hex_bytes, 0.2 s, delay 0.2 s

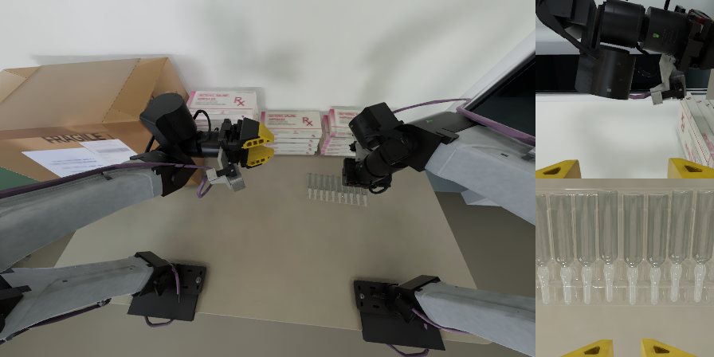R 225 428 215, 3 98 21, 99 0 -14, 12. L -9 270 224, 100 1 -5, -1 100 -2, 39. Camera 555, -3 88 47, 100 4 0

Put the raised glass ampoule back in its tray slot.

8018068087FE8007F7DE380080080080080080093A
